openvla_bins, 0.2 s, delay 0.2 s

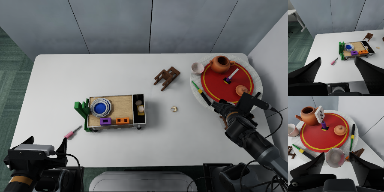R 346 48 712, 34 -22 92, 85 48 -20, 73. L -299 141 559, 0 -55 84, 100 5 3, 100. Camera 837, 1 -41 -91

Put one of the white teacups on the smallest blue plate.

128 128 128 129 128 128 186 128 128 128 128 128 128 255
